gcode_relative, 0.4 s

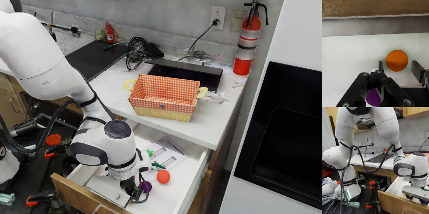R 464 -96 61, -2 3 -100, -84 54 3, 55. Camera 555 -570 836, 5 78 -62, 100 -7 0

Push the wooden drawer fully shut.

G91 G1 X0.2 Y0.2 Z0.2 A-0.1 B0.0 C0.1 S55.6
